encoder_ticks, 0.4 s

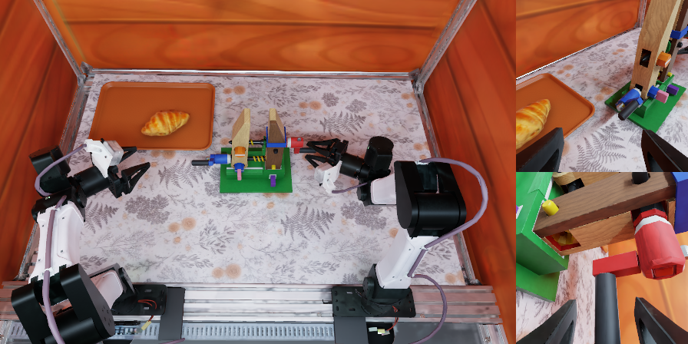R joints 1 106 33 54 -60 -88, 377 -160 116, 47 86 -17, 35 -1 94, 43. L joints 25 61 33 -13 68 39, 288 268 213, 65 -72 -25, -74 -67 -1, 53. Camera -146 5 957, 48 -2 -88, 0 -100 3
2064,3252,2426,2664,1365,1043,43,2332,2739,2428,1905,2823,2490,53

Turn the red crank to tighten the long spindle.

2064,3250,2427,2659,1371,1046,0,2332,2739,2428,1905,2823,2490,53
